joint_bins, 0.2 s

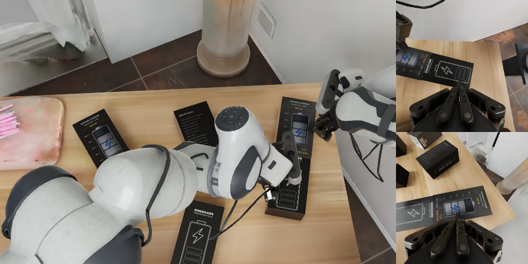R joints 115 -39 -126 -122 -9 147 -77, 584 -332 85, 13 42 -90, 92 -38 -5, 0. L joints -39 26 -10 -116 -28 150 64, 404 -212 98, -10 -37 -92, -99 -2 12, 0. Camera -31 -9 1274, 46 -1 -89, -2 -100 0

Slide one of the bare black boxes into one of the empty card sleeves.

142 126 120 142 127 123 137 0 125 126 127 125 131 131 129 1
